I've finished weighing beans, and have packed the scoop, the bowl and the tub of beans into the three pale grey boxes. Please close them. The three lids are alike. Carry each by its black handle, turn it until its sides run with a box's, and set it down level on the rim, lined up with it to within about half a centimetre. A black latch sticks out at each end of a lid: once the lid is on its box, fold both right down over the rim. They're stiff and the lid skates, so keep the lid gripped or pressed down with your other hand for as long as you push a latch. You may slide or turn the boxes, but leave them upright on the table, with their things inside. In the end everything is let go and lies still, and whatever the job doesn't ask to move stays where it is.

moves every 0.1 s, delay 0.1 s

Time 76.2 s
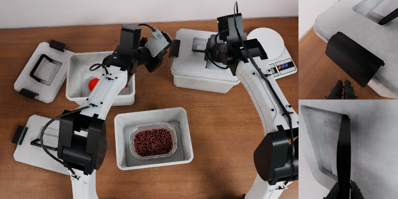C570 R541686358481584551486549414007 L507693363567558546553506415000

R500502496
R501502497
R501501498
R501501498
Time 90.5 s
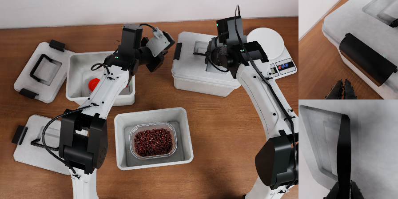C570 R542685354484585550483547413007 L508693364567559546553506415000

R500496501
R500496501
R499496500
R498497500
R498497500
R499497500
R499497500
R499498500
R498498500
R498498500
R499498500
R499498500
R499498499
R499499499
hold
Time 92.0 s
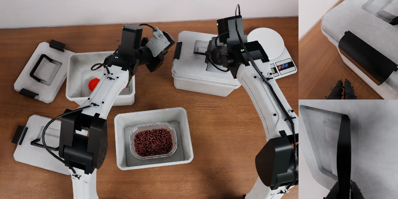C570 R542684355484585550484548414007 L508693364567559546553506415000

hold
R500502500
R500502500
R500502500
R500502499
R500502498
R500502497500500501495
R501502497
R501503496
R501506495
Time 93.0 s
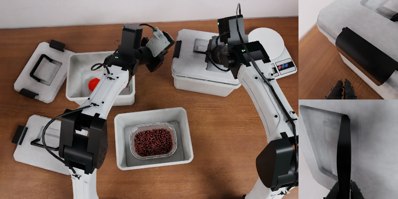C570 R541683355483584552483549415007 L508693364567559546553506415000

R500509495
R501510495
R501511495
R501511496
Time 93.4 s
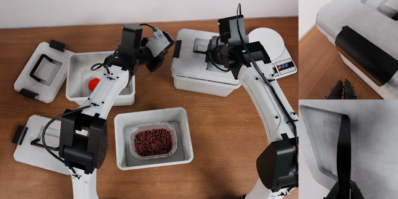C570 R541683354482584552483549415007 L508693364567559546553506415000

R500509497
R500507499
R500507499
R500506499
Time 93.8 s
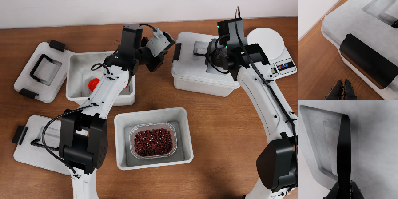C570 R541685354482584551484548414007 L508693364567559546553506415000

R500505498
R500504499
R500504499
R501504499
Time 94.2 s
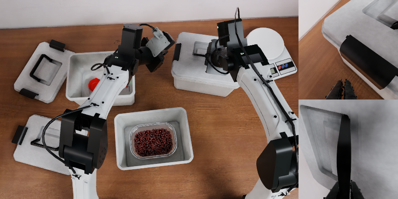C570 R541686354482584551484549414007 L508693364567559546553506415000

R501504499
R500504499
R500504499
R500503499
R501503499
R500503499
R500503499
R500503499
R500503499
R500503499
R501503499 L500498499
R501503499 L500497499
R502502499 L500489496
R503502499 L501482494
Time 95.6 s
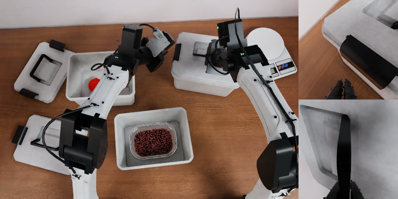C570 R541686354482584551484549414007 L507693364567559546553506415000

R504502499 L504470494
R504501499 L508457495503500499500
R504501499 L516450498506500498500
R504501499 L523447501508499497500
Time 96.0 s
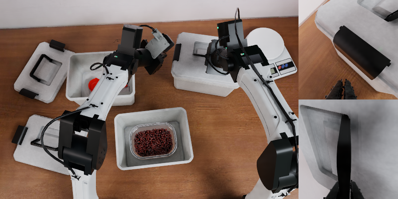C570 R541686354482584551484549414007 L507693361566563542553502415000

R504500498 L531459497507499497500
R504498498 L535470495505499498500
R504496498499500500523 L533481496504498499500
R504493498499500500523 L530486500505497499500
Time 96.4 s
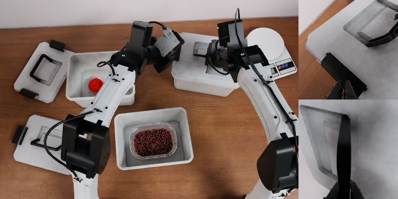C570 R542686353482584551484548414010 L516687359567561542551503414000

R503491500500500500515 L522494503504497499500
R501488503 L516502504503497499500
R501480502503500500500 L509508504502497499500
R502472501504500500500 L506515503
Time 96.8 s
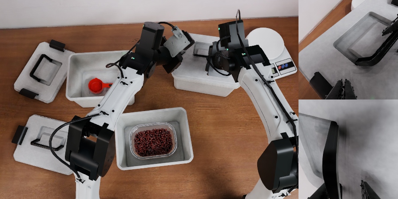C570 R543687351483586547484545412028 L522684359568557545552506415000

R504458499505500501524 L504521500498498501500
R506444499507500501524 L505520500498498501500
R516443501507498505511 L505519500498498501500
R525448503505495509500 L505518500498498502500
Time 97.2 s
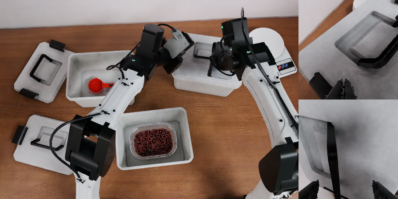C570 R544682348483588544483541411052 L522686359568557546552507415000

R540465504503492516500 L505516500498498502500
R547477506503489521500 L505515501
R545487506504487524500 L505515500
R538493508506486525500 L505515501
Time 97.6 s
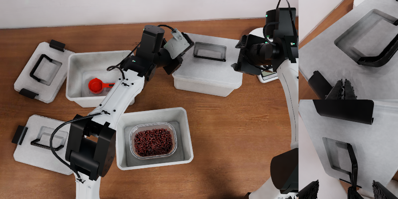C570 R562673346469585543477537410052 L522687359568557547553507415000

R525497509508486522460 L506515500
R517496509510488519460 L505512500
R507491509510491514470 L502507500
R503490508508493510488 L500503501
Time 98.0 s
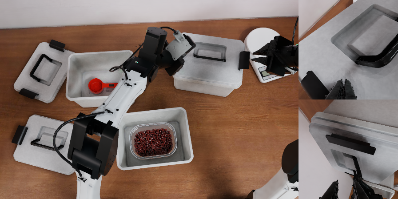C570 R574674347449575542475534409007 L523690359567558547553506416000

R499492508506495506500 L500504500
R499495509504496504500 L500503500
R500496509503497502500 L500504500
R501497509503498501500 L500503500
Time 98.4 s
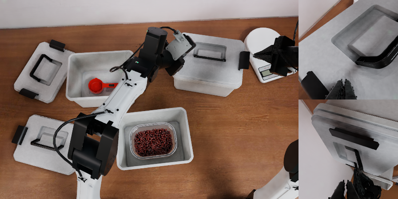C570 R574673347443570543477536410000 L523690359567558547554506416000

R502497508503499501500 L500503500
R502497508 L500503500
R502497507 L500503500
R501499505 L500503500
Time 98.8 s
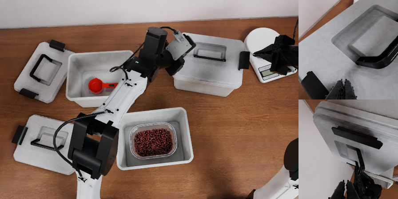C570 R574672348441569543477537410000 L523690359567558547554506416000

R501499503 L500503500
R500499502 L500503500
L500503500
L500503500
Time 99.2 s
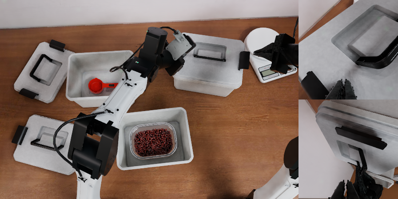C570 R574672349441568544477538410000 L523690359567558547554506416000

L500503500
L500503500
L500502500
R499503500 L500503500
R499505500 L500504500
R496514500 L500505500
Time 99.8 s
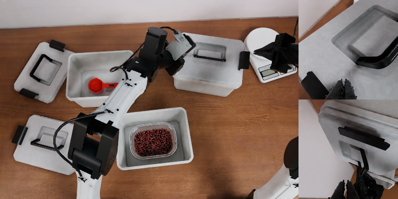C570 R574672349441567545477539411000 L523690359567558547554506416000

R493523499 L500507500
R490532495496500501500 L500508499
R490534493495500502500 L500508499
R491529492495500502500 L499509498
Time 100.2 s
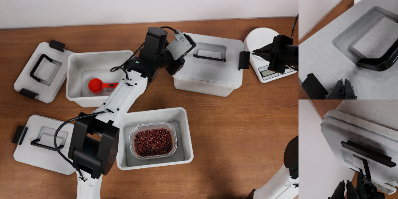C570 R575678352442567547478542412000 L524690360567557547554507416000

R492524492496500501500 L499509498
R494520492496500501500 L499509497
R496519491496500501500 L499509497
R498518491496500501500 L499509497
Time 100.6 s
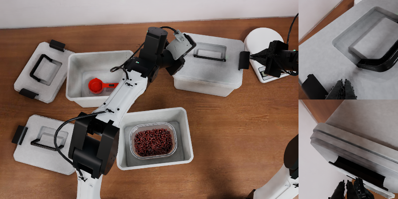C570 R575684351442567547477542412000 L524690360567557548554507416000

R499519491496500501500 L499509497
R498521491496500501500 L499508497
R499524490495500501500 L499508497
R499527489494500501500 L500508497
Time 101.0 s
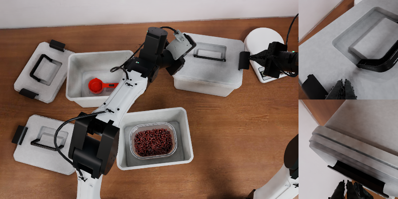C570 R575685352442565548477543413000 L524690360567556548554507416000

R498529489494500501500 L501508497
R496531490494500501500 L502508497
R493532490493499501500 L503508496
R489531490493499501500 L504508496
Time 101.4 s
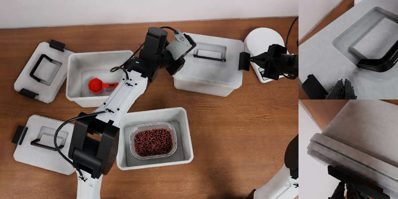C570 R576688352442565549477544413000 L524690360567556548554507416000

R488531491493499501500 L505508496
R488529491492500501500 L505508496
R486527491492500501500 L505508496
R486526490492500501500 L505508496
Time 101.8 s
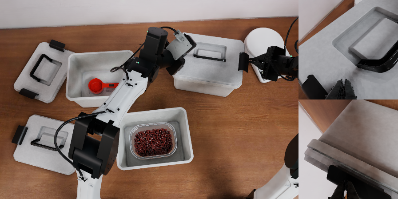C570 R576691352442564550477546414000 L524690360567557548554508416000

R485525489491499501500 L505508496
R485523489491499501500 L505508496
R486522489491499501500 L505508496
R485522489491499501500 L505508496
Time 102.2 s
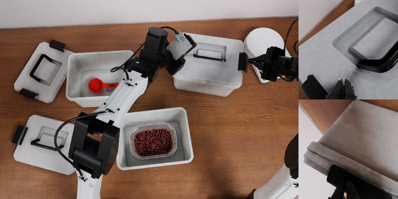C570 R576691352442564550476546414000 L524690360567557548554508416000

R485522489491499501500 L505508496
R486519490492499502500 L505508495
R489512493495499502500 L505508495
R491502497498498502500 L504508495
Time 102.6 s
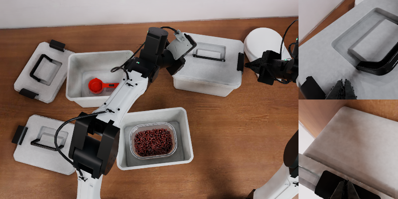C570 R575697350444568547476541412000 L524690360567556548554508416000

R491499498499498502500 L502508495497501500500
R497497498 L500508496497501500500
R502495497 L497508497497501501500
R511488496 L496505497497501501500
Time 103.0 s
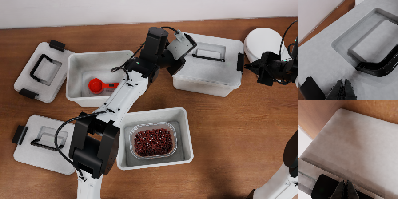C570 R575698350444569545476538411000 L524690360567556549554508416000

R520480498503498501500 L495501497
R523474504507499500500 L495488497
R524469510511500499500 L495476497
R521472511511501498500 L496466499
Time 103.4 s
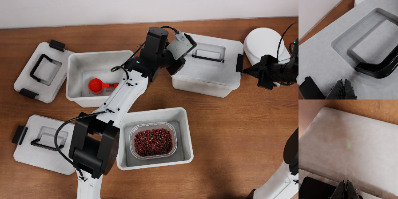C570 R574698346439570538478531407000 L524690360566558547554506416000

R519479511509502497500 L498456502503501498500
R519482509508503497500 L499455505505501497500
R518483508507503497500 L500454507508501496500
R518483508507503497500 L500454508509501495500
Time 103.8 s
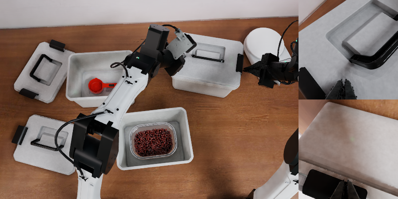C570 R574697346438569539478532408000 L523690357564565542554501416000

R519483508507503497500 L500454508510501495500
R520483508507503497500 L501454508510501495500
R520483508507503497500 L500454508510501495500
R517483508507502497500 L500454508510501495500
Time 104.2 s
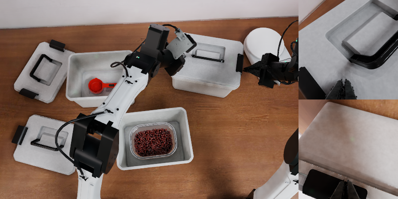C570 R574696346438568539478533408000 L523690357564565541554501416000

R514486506506502497500 L501454508510501495500
R508490504504501498500 L500458507509501495500
R503492502503500498500 L500466504507501496500
R502493501 L500473500506501497500
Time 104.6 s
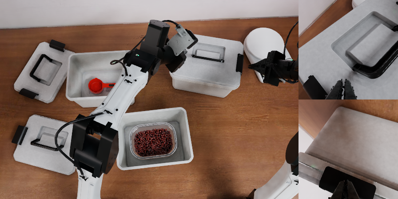C570 R578694348440568543477536410000 L523685359565562544554503416000

R501495500 L499477499505501497500
R501495500 L499480499504501497500
R501496500 L499488500502500498500
R501497500 L498498500
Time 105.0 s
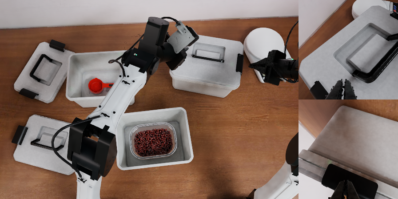C570 R578693348440568544477538410000 L524679359567559546553506415000

L498503502
L498504501
L499504501
L500504500
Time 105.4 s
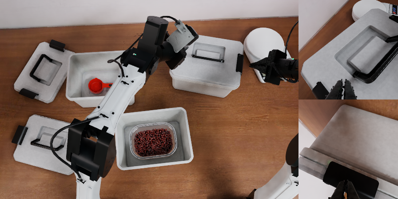C570 R578692348441567544477539411000 L524678359567558546553506415000

L500504500
L500504500
L500504500
L500504500
L500504500
R501495499 L497504498498499501540
R503489498 L493503496497498501540
R504477496500499500500 L479503488493492501534
R504468495501498499500 L464503479489487501513
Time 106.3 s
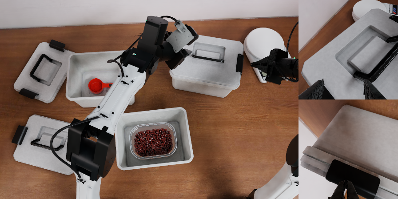C570 R579691348441568544477538410000 L523679358567559546553505416042

R494466496507491494500 L447500470485480500506
R483468497512484490500 L436497466483475499500
R469475496517476485500 L430501463481472499500
R458482496520470482500 L429506462479470498500
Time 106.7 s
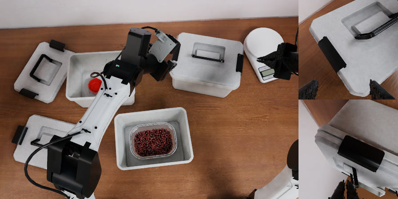C570 R579679347442568545486546412000 L507679347558566547568493427052

R449485496521465480500 L429511461478469497500
R448487495522464479500 L429513461478469496500
R451490496523464478500 L430512461479469494500
R452490495524464478500 L431511460480469493500
